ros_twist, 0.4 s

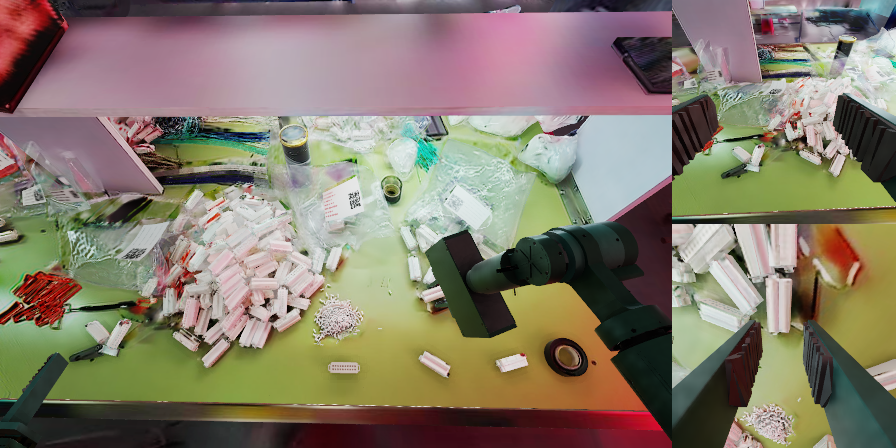R 512 -101 63, 19 6 -98, -92 -35 -19, 29. L 356 465 262, 92 -2 -38, -2 -100 -2, 80. Camera 324 83 658, 50 2 -87, 2 -100 -2

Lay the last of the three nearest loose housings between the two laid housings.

right_twist: {linear: {x: 0.002, y: 0.003, z: 0.001}, angular: {x: 0.01, y: 0.01, z: -0.02}}
right_gripper: {position: 0.028}
left_twist: {linear: {x: 0.000, y: 0.000, z: 0.000}, angular: {x: 0.00, y: 0.00, z: 0.00}}
left_gripper: {position: 0.080}
